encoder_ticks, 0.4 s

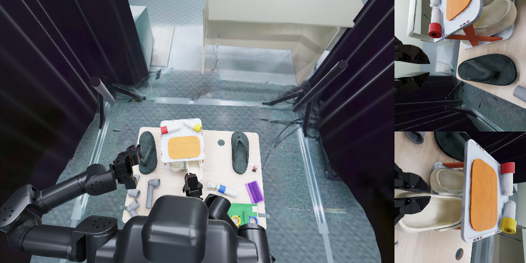R joints 12 -19 39 -138 -38 55 -47, 323 -1 123, 73 25 -64, 29 -96 -4, 6. L joints -37 86 -49 -143 -65 -11 -64, 422 272 262, 72 6 -69, -13 99 -5, 16. Camera 58 -46 1233, 44 1 -90, 5 -100 1
2189,1828,2488,472,1620,2672,1512,6,1623,3025,1490,422,1307,1921,1315,16

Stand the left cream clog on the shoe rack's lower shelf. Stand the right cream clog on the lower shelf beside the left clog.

2110,1894,2499,574,1618,2642,1487,0,1623,3025,1490,422,1307,1921,1315,17
